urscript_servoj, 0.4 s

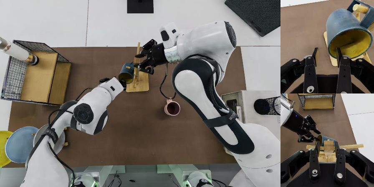R joints 1 36 31 -61 21 116 -63, 704 14 337, 9 68 -72, 99 -14 -1, 41. L joints -33 10 8 -119 -2 164 -9, 666 122 177, 56 -19 -81, -23 -97 6, 40. Camera 479 12 882, 15 -1 -99, -2 -100 1
servoj([0.0112, 0.6213, 0.5409, -1.0678, 0.3724, 2.0294, -1.0971]) # right
rq_move(137) # right
servoj([-0.5730, 0.1802, 0.1339, -2.0755, -0.0272, 2.8699, -0.1551]) # left
rq_move(139) # left

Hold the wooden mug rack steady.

servoj([0.0066, 0.6270, 0.5475, -1.0705, 0.3842, 2.0515, -1.1163]) # right
rq_move(252) # right
servoj([-0.5854, 0.2374, 0.1475, -2.0171, 0.0004, 2.8740, -0.1903]) # left
rq_move(140) # left
